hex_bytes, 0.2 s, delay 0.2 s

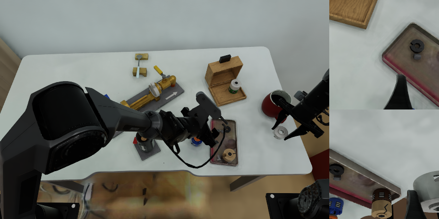R 353 615 254, -34 91 -26, 61 0 -79, 40. L 124 598 272, 61 71 37, 56 -5 -83, 58. Camera 728, -3 87 48, 100 3 0

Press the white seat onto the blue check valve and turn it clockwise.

800800800800800800FFF5F97CA7F282A802817671
